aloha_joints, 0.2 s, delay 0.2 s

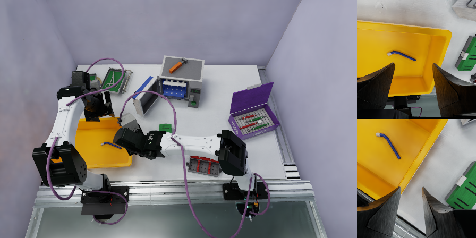R joints 75 115 97 -31 27 33, 183 179 139, 58 45 -68, 56 -83 -6, 36. L joints 6 83 74 -59 9 -7, 302 306 163, 38 -11 -92, 16 -97 19, 68. Camera -168 7 956, 49 -2 -87, -3 -100 1
[0.108, 1.456, 1.294, -1.022, 0.153, -0.128, 0.81, 1.317, 2.008, 1.691, -0.546, 0.478, 0.579, 0.44]

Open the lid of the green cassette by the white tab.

[-0.058, 1.356, 1.115, -0.821, 0.526, 0.439, 0.65, 1.478, 1.952, 1.331, -0.728, 1.154, 1.391, 0.46]
